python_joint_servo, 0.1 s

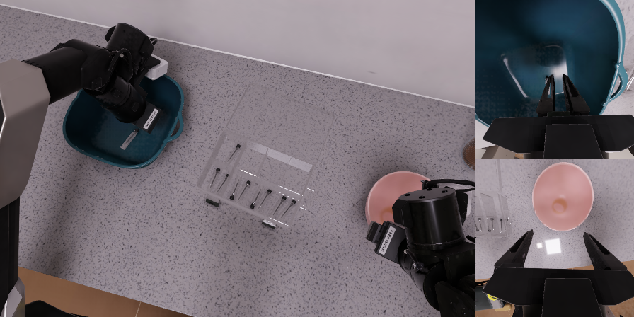R joints 28 92 -58 26 -18 34, 305 -224 142, 44 -7 -90, -16 -99 0, 94. L joints -8 127 -97 43 -3 9, 432 262 48, 15 -10 -98, -27 -96 5, 18. Camera 141 0 748, 35 9 -93, 25 -97 0
right.servo_j([0.496, 1.609, -1.011, 0.452, -0.312, 0.591])
right.gripper.move(0.094)
left.servo_j([-0.139, 2.222, -1.697, 0.744, -0.055, 0.149])
left.gripper.move(0.018)

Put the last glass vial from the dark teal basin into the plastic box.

right.gripper.move(0.095)
left.servo_j([-0.099, 2.092, -1.427, 0.555, -0.041, 0.219])
left.gripper.move(0.019)
